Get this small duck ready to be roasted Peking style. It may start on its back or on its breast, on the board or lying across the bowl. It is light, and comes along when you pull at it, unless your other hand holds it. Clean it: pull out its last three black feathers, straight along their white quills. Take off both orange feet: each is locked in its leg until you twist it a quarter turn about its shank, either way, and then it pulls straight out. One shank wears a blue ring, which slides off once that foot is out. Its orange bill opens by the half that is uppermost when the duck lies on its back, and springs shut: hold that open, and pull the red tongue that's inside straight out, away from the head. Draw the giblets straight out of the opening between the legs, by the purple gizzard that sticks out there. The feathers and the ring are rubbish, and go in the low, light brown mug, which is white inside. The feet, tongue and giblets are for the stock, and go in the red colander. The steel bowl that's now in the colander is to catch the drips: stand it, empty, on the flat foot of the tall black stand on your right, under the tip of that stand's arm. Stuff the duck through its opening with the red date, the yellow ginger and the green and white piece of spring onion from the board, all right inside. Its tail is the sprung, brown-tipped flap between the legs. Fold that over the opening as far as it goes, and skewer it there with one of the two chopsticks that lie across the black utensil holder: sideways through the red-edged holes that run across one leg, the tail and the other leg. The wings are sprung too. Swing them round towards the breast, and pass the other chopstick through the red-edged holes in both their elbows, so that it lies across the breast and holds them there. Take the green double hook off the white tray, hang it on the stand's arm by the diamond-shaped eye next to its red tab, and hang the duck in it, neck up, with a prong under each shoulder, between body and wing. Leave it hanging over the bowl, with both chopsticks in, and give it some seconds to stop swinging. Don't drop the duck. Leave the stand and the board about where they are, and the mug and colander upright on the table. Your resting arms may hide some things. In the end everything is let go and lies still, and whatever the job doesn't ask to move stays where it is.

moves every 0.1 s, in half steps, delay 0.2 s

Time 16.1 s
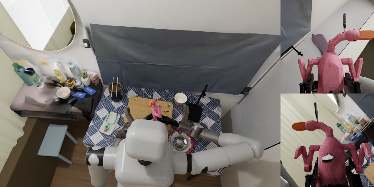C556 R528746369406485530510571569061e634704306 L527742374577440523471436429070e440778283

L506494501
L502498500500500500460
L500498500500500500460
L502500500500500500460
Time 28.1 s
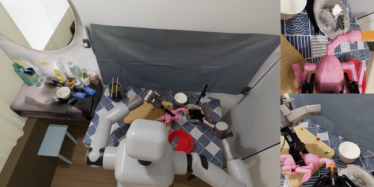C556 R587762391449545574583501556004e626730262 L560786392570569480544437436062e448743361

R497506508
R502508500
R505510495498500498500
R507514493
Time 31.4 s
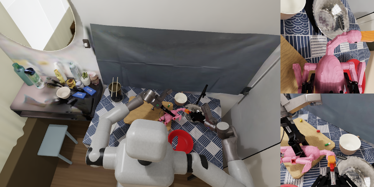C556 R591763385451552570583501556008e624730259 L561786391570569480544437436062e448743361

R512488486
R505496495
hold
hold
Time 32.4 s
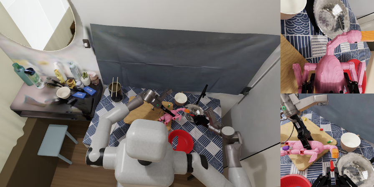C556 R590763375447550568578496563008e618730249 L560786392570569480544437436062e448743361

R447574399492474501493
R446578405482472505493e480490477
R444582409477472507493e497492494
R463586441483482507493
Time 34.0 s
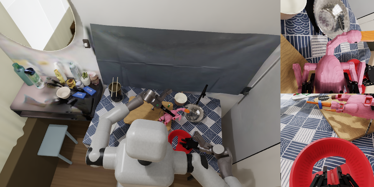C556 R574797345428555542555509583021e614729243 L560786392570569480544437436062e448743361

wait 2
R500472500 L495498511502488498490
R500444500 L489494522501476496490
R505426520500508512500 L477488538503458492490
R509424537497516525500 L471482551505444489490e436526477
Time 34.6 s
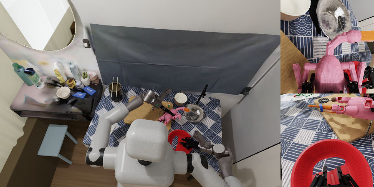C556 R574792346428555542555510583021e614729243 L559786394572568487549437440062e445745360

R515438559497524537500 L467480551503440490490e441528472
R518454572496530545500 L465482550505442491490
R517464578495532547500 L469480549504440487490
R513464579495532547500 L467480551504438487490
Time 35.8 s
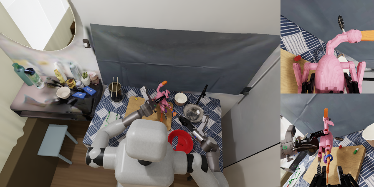C556 R570771384444513582566567534026e604751250 L541775426546552572567427510062e442762345

R498496502 L504500497
R500498500
hold
hold
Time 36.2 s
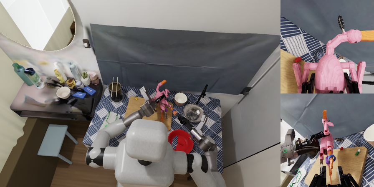C556 R569770385445512582566567534026e602754251 L541775426546552572567427510062e443762345

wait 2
R494502511
R487504522
R479504533502500502500
R475506538
R479504533
R483500525
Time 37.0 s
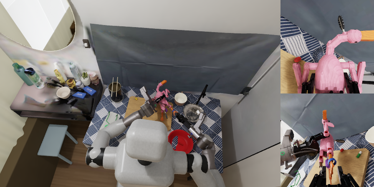C556 R565771391445512583566567534026e602757255 L541775426546552572567427510062e443762345

R492500513
R497502505
R500502502500502500474
R500502502500502500474
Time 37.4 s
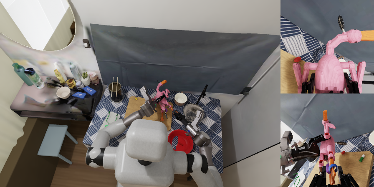C556 R563771394445511583565567535026e602759258 L541775426546552572567427510062e443762345

R500500500500500500485
hold
hold
hold
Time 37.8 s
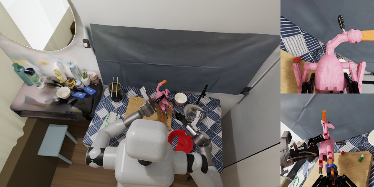C556 R563772394446511583566567534004e601759258 L541775426546552572567427510062e443762345

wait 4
R498500500510498486497
R498500500520496471497
R498502500535492446497
R500502498548490426497
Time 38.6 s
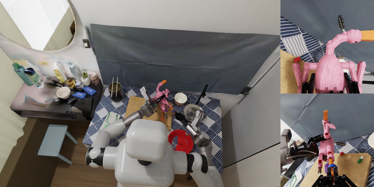C556 R563771394446511583572557540004e603758259 L541775426546552572567426510062e443762345

R500502498553488420497
R498502498553488420497
R496500499553488420497e513490504
R496500499555488419497e508494503
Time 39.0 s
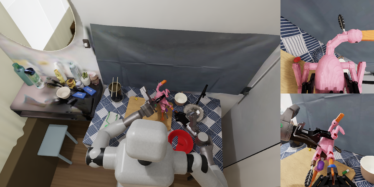C556 R564771394446511583583491555004e608755259 L541775426546552572567426510062e443762345

R496500499548488428497
R496498499541490437497
R496498499530494457497
R496498499519496475497
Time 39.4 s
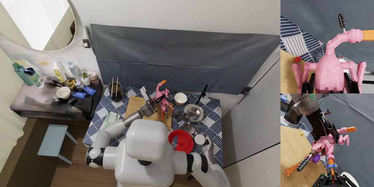C556 R564772394446512583557432547004e610753260 L541775426546552572567426510062e443762345

R504498487508498489497
R513496476
R521494463 L496500503
R526494456 L489500510
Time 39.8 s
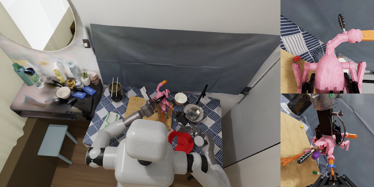C556 R565771392445511583548423542004e610751258 L543775425548552571567426509062e443762345

R523498464 L487502510
R518498473
R510498486
R503498495
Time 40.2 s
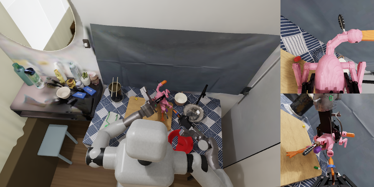C556 R569770385445511583548423542004e610747253 L541776426547552572567427510062e443762345

hold
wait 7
R511502521495500509497
R520506544492502517497
R538516583488508526497
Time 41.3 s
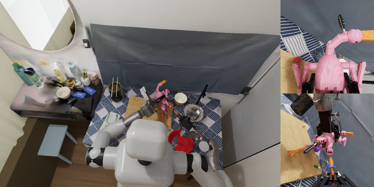C556 R570770386445510583551425543004e611748255 L541776426546552572567427510062e443762345

R550522610483510535497
R556530619488520526497
R556538619490530518497
R546546607491536507497
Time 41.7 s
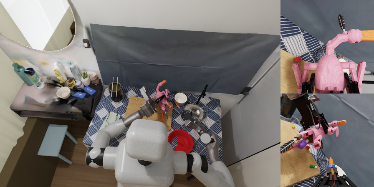C556 R580775404451509587568442544004e612754268 L541776426546552572567427510062e443762345

R540546597490540497497
R518536568476530485497
R503524546464520477497
R492502529460508471497
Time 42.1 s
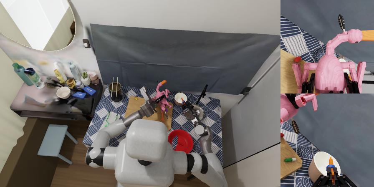C556 R589787422476522595578446532004e609762281 L541776426546552572567427510062e443762345

R485498520453502470497
R487490522451500471497
R486486526450498473497
R490482528456498476497
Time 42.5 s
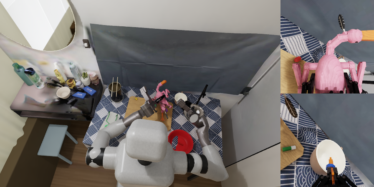C556 R587791426489558581568445549004e613758295 L541776426546552572567427510062e443762345

R496480529461500479497
R499486522472500486497
R501482520484500490497
R501492510493500495497
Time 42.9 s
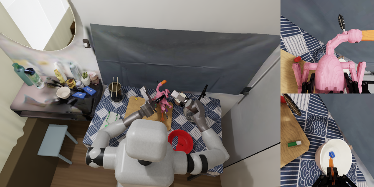C556 R586790429497580560561454564004e616751313 L541776426546552572567427510062e443762345

R501496506
hold
hold
hold
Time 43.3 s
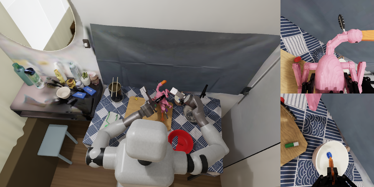C556 R586789430499582558560454566004e617747318 L541775426546552572567427510062e443762345

R498484488501490496497
R495466477505480493497
R494436456510464486497
R491420439514452484497
R492412430516448482497
R493418426514448482497
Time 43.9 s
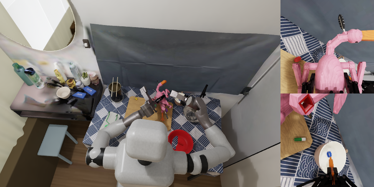C556 R583777423490578562538446575004e624740310 L541775426546552572567427510062e443762345

R494436418514448484497
R498454413514448486497
R498484403512448486497
R501504397510450486497
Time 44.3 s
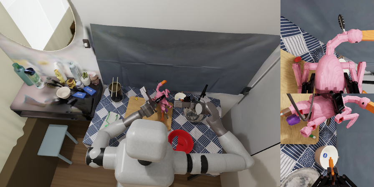C556 R579762407472572564502434575004e632718295 L541775426546552572567427510062e443762345

R507536382506450483496
R510552375504450487496
R507552378505450493496e478452461
R505548382507450495496e488484461
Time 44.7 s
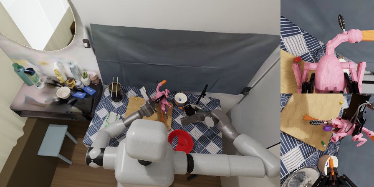C556 R577765386453568556470428562004e632684283 L541775426546552572567427510062e443762345

R502544389510452497496
R504546388510452497496
R502548387510452497497
R500548391510452497497
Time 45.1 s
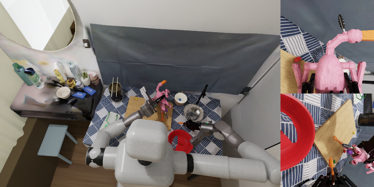C556 R576776359435566537445425537004e630680277 L541775426546552572567427510062e443762345

R501564421506466497497e512534498
R501580453504480497497e522552511
R497568482502492502497
R497552496
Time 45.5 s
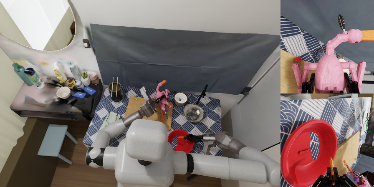C556 R577788345430566525437425521004e631683277 L541775426546552572567427510062e443762345

R500530498
R500512498
R502502500500500498515
R502502500500500498515
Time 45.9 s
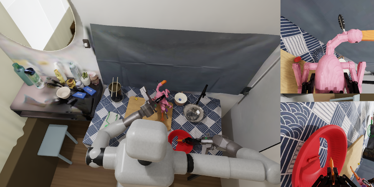C556 R576794345428565524438424520004e633689279 L541775426546552572567427510062e443762345

R502500500500500500512
hold
hold
hold
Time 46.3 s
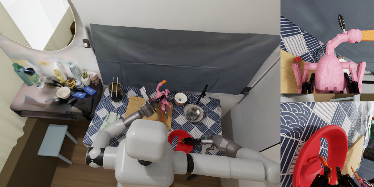C556 R576794345429566524438425520017e633688279 L541775426546552572567427510062e444762345

hold
R500474500 L506502499493494495490
R500448500 L510504499488490490490
R503428524514502496500 L520508495477482479490
R506424544527502494500 L523514493466476473490
R510438567543504492500 L529514492463472467490e542500500
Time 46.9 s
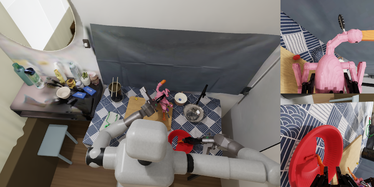C556 R577786345429566526437425519017e631684277 L543776426545554571560423521062e447763345

R512458583553506490500 L529514494463472467490e537494503
R510466583555506490500 L526512496465472469490
R510466583553506490500 L528510496463472469490
R508466584553506492500 L525514492466476473490e531494502
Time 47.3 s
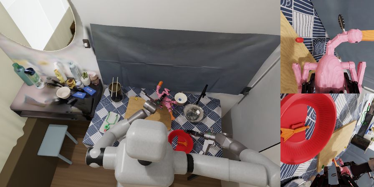C556 R580776361436557551432427495017e630682273 L548778425545561565533421552062e455763344

R510468585555506492500 L523512493472480476490e515490508
R510472583553506490500 L514506498484488486490
R510472583553506490500 L510504499489492492490
R486486544541508488508 L506502499495496495490
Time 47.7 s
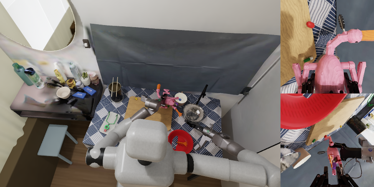C556 R582769379442537573426440471017e632688275 L552780424547566559512429570062e460762344

R464502505526512486508 L506502497e481486523
R464504487511506494506 L503504495e479484523
R482504490 L496500503
hold
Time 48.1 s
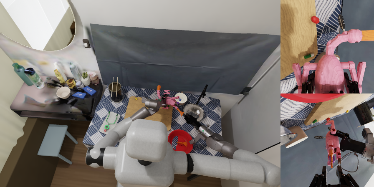C556 R578768384449524582419454463025e634694278 L553781424548566558508431572062e459761345

hold
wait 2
R494504511
R489508522500498502500
R484510533
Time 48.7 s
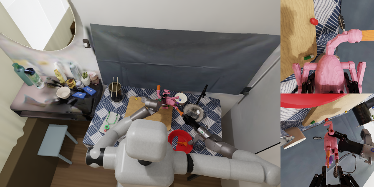C556 R578768384449524582419453464025e634696279 L553781424547566558509431572062e458760346

R484510541500496502500
R483506535
R488500530503498504500
R494498517
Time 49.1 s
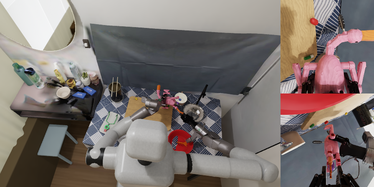C556 R575771390447524581421452462025e635701282 L553781424547566558509431572062e458760346

R499496508
R501494504502500500475
R501494504502500500475
R501494504502500500486
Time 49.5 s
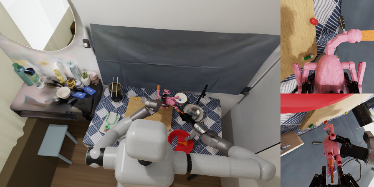C556 R574772392446523581422451462015e636704284 L553781424547566558509431572062e458760346

R500494502
R500494502
R500496502
R500496502
R500496502
R500496502
R500496502
R500496502492504513497
R500496502482508529497
R500496502465516554497
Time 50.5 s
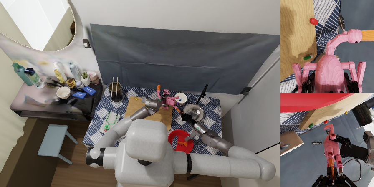C556 R574772392446523581423447464004e636704284 L553781424547566558509431571062e458760346

R500498502452520572497
R500498502449522578497
R500498502449522578497
R500500502447524580497
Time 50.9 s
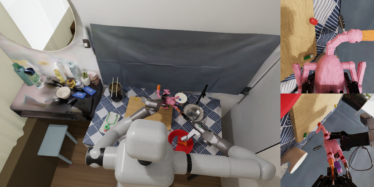C556 R574771392446523581456410496004e636704284 L553780424547566558509431571062e458760346

R500500500447522580497
R500500500454520571497
R500500500458518561497
R500502500471512540497
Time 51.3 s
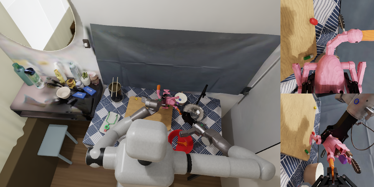C556 R574771392446522581513407534004e636704284 L553781424547566558509431572062e458760346

R500500498483506525497
R508498487492502513497
R515494476
R523492464
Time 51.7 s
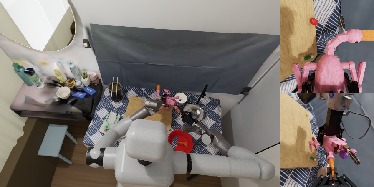C556 R575771391446522581535418546004e635702283 L553781423548566558509431572062e458760346

R526492458 L497500505
R521498463 L496500503
R516500469
R505500481
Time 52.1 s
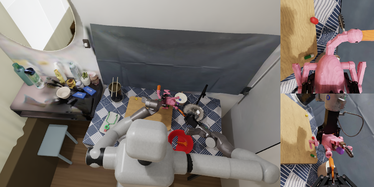C556 R580769385446522581535418545004e635698280 L553781423548566558509431572062e458760346

R501502490
R497502494
R497504496
R497504496
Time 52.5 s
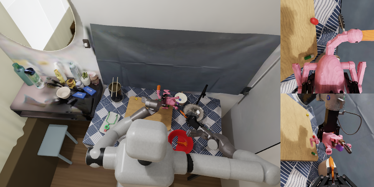C556 R581769383446522581535418546004e634696279 L553781424548566558509431572062e458760346

R495502497
R497502496
R497504496
R497502496
R497502496
R497502496
R497502496
R497502496
R497502496
R497502496
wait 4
R495506480497494496497 L506500485508506497490
R492510461495486495497 L512498470518512495490
R485520425490472489497 L516504455521516495490
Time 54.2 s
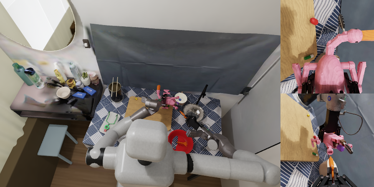C556 R580769382445523580533418547004e634694278 L553780423549564559509429570062e457762345

R481530400486462486497 L517504453521518493490e456522478
R491538394481462481497 L510506470512510496490e467506495
R498540399478464475497 L502506488
R503542409478466471497
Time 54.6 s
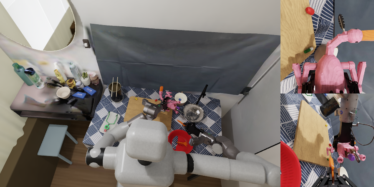C556 R576774363430536561513421561004e632688276 L555781416557554562512420559062e451765341

R504544417476466471497 L502496500
R504560445483476480497
R502572473492486489497
R501566490495496497497 Le493494509
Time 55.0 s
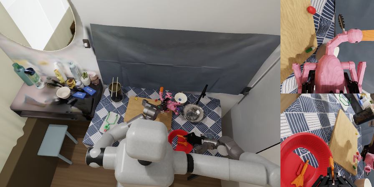C556 R576785347427557538484432572004e631684275 L555780416557554562512420559062e450765342

R499552496 Le493492509
R500528500
R500510500
R502502502502500500515
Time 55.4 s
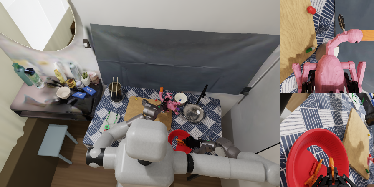C556 R576795345427559535481434573004e633690278 L555780416557554562512420559062e449764343

R502500502502500498515
R502502500500500498512
hold
hold
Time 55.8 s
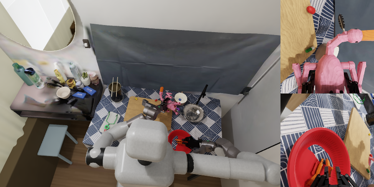C556 R576795345428559535481434572017e633690279 L555780416557554562512420559062e449764343

hold
hold
hold
hold
